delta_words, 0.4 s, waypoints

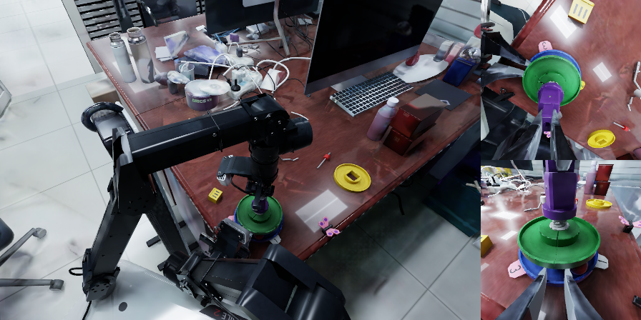R 14 634 292, 53 27 80, 83 0 -55, 23. L 55 525 347, 1 100 0, 24 0 97, 12. Camera 654, 0 75 66, 100 0 0

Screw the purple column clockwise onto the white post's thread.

R down 11 near 3 tipnear 3 cw 1 tipleft 2 open 1 L down 7 tipaway 0 close 12
